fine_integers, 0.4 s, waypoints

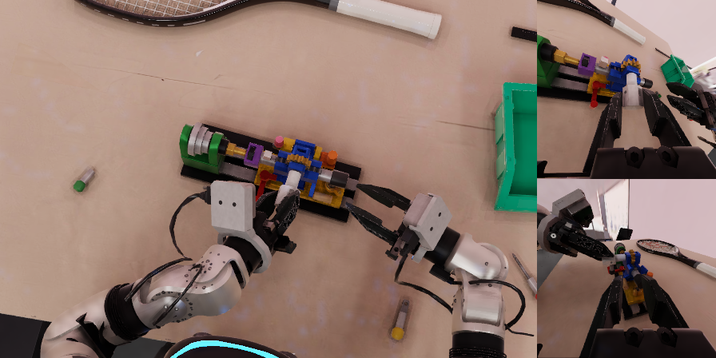R 315 -87 105, 33 94 -7, 94 -33 2, 25. L 298 8 105, 85 -31 -42, -6 -86 51, 26. Camera 81 -19 936, 27 6 -96, 22 -98 0
31473,-8663,10480,-15145,-10880,-14216,2482,29768,780,10496,22783,2856,13052,2592

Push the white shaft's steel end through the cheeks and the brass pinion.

31472,-8655,10473,-15129,-10897,-14198,2494,30011,729,10549,22759,2896,13029,0
